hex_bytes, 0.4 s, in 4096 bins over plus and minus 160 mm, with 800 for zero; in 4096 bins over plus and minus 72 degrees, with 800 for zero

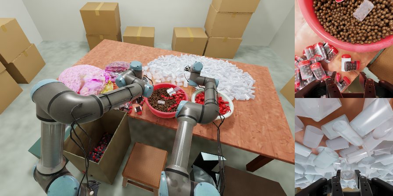R 432 870 1186, 12 67 73, -99 0 17, 35. L -70 821 761, -1 100 2, 36 2 -93, 55. Camera 952, 0 73 69, 100 0 0

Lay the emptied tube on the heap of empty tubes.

8358048337FC80F8027B0800800800800800800606
